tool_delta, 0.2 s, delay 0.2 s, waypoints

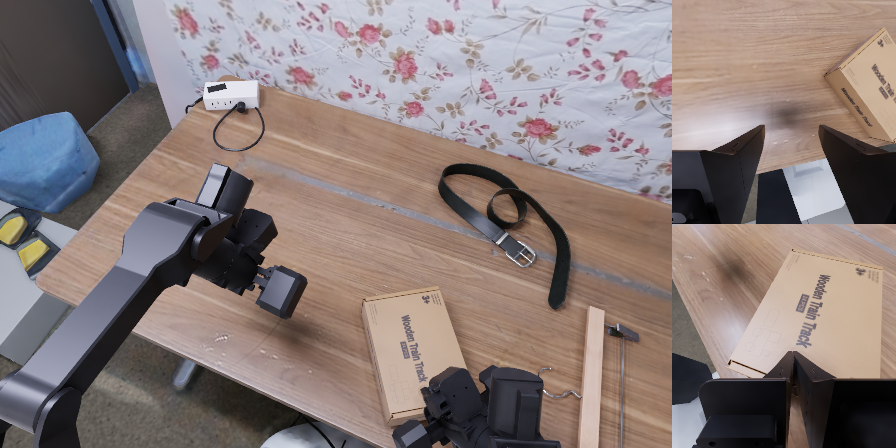R 149 706 170, -37 71 60, 86 1 51, 0. L -102 610 308, 32 92 21, 84 -18 -50, 50. Camera 783, 1 82 57, 100 -1 0

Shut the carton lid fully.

R514500483500498500523 L500499500501500500501
